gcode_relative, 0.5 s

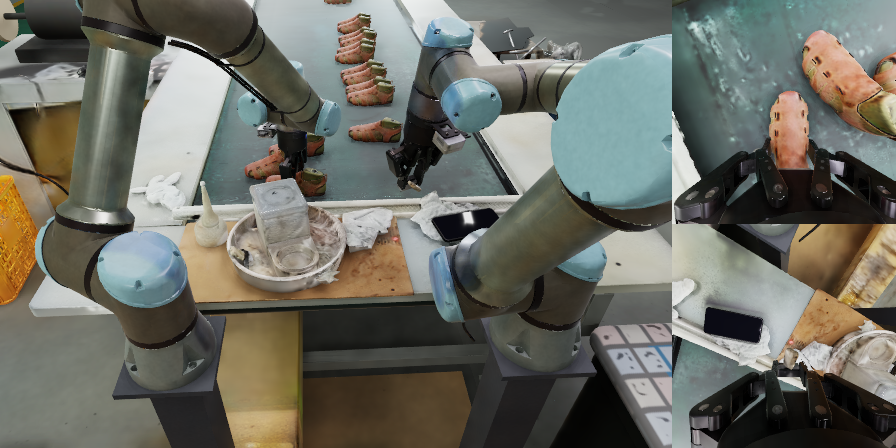R 283 -133 159, 17 9 -98, -45 89 1, 36. L 557 113 -20, 0 0 -100, 95 -33 0, 59. Camera -535 59 690, 79 -4 -62, -5 -100 0

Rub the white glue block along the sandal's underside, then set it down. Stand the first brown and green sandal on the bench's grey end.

T1 G91 G1 X31.7 Y21.3 Z23.1 A0.0 B-0.1 C0.0 S0.3
T2 G91 G1 X5.6 Y-1.0 Z79.4 A-0.2 B7.6 C3.0 S18.7
